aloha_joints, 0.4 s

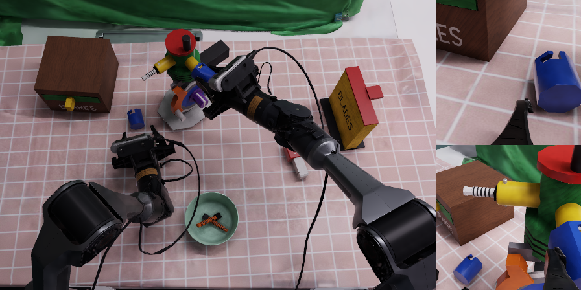R joints 26 103 -71 -67 -21 58, 440 15 212, 63 70 -33, 75 -67 0, 35. L joints -45 117 -40 -69 -62 15, 385 181 36, 90 28 -35, 30 -95 0, 59. Camera 10 -3 912, 37 -1 -93, 1 -100 1
[-0.784, 2.043, -0.696, -1.202, -1.091, 0.254, 0.59, 0.452, 1.802, -1.231, -1.170, -0.365, 1.015, 0.35]

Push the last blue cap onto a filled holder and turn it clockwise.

[-0.659, 2.119, -0.766, -1.052, -1.056, 0.226, 0.60, 0.452, 1.802, -1.231, -1.170, -0.365, 1.015, 0.00]
